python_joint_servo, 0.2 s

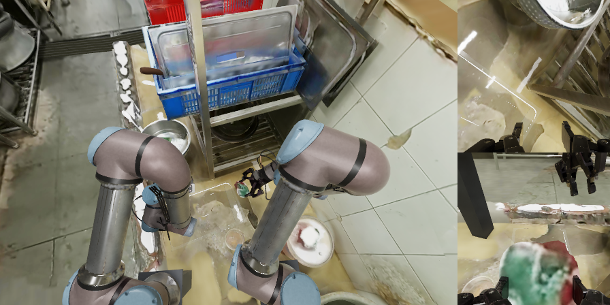R joints 62 -48 124 -132 -59 37, 416 -138 400, -19 68 -71, 96 27 -1, 74. L joints 71 -32 138 -226 -101 104, 465 144 383, 39 -35 -85, 70 -49 52, 49. Camera 123 -8 1427, 44 -6 -89, -7 -100 3
right.servo_j([1.087, -0.834, 2.168, -2.297, -1.030, 0.649])
right.gripper.move(0.074)
left.servo_j([1.244, -0.556, 2.414, -3.946, -1.766, 1.822])
left.gripper.move(0.049)

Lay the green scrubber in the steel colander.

right.gripper.move(0.065)
left.servo_j([1.139, -0.592, 2.670, -4.210, -1.802, 1.839])
